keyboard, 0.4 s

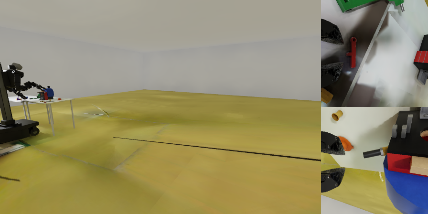R -2493 341 3282, 53 61 58, 17 -75 64, 25. L -3087 545 3416, 70 71 6, 8 0 -100, 37. Camera 562, 0 21 98, 100 0 0

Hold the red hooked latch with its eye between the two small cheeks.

L> d21 f20 w2 x1
